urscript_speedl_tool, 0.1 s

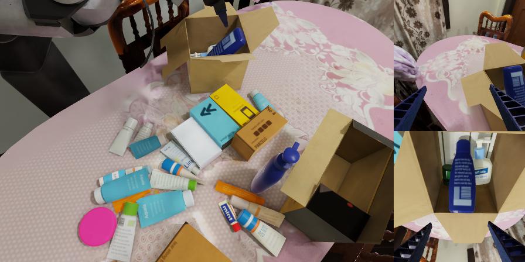R 78 406 590, 36 93 6, -17 0 99, 89. L 8 384 826, 96 27 -9, -8 -2 -100, 103. Camera 682, 1 89 45, 100 -1 0

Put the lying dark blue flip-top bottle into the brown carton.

speedl(in_tool([0.007, -0.004, -0.039, 0.00, 0.00, 0.00]), a=5) # right
rq_move(32) # right
speedl(in_tool([0.000, 0.000, 0.000, 0.00, 0.00, 0.00]), a=5) # left
rq_move(0) # left
